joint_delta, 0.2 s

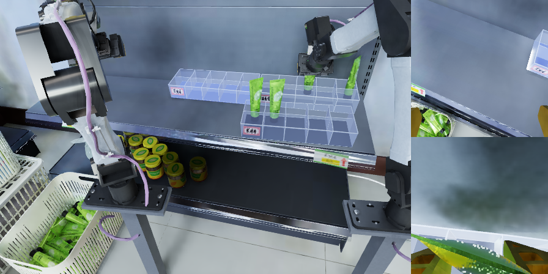R joints 19 115 74 0 16 12, 518 -175 544, 78 -2 -62, 0 -100 2, 37. L joints 30 66 61 -39 12 6, 304 443 689, 72 17 -68, 29 -96 7, 93. Camera -416 1 1016, 75 17 -64, 16 -98 -8

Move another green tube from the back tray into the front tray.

R506463545433504504463 L538543477544474473500
